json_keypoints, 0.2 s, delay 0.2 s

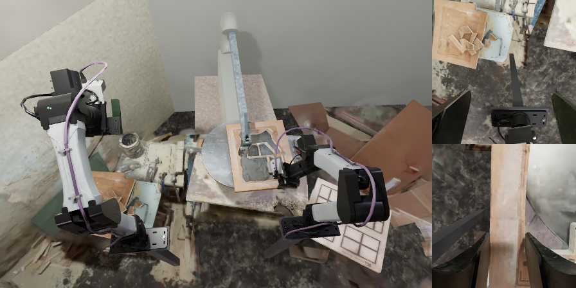R 172 -223 24, -3 67 -74, 100 6 1, 36. L 272 351 316, 48 -2 -87, -2 -100 1, 87. Camera -172 40 993, 48 -3 -87, -7 -100 -1
{"right": {"points": [176.0, -303.2, 112.6, 143.6, -224.5, 23.4, 199.9, -221.2, 23.7]}, "left": {"points": [214.1, 353.6, 421.0, 271.3, 297.9, 316.6, 273.2, 404.9, 315.4]}}

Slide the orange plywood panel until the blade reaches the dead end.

{"right": {"points": [144.4, -291.3, 120.0, 117.6, -212.7, 30.8, 159.6, -211.1, 29.6]}, "left": {"points": [213.9, 353.5, 421.0, 271.1, 297.8, 316.7, 273.0, 404.8, 315.5]}}
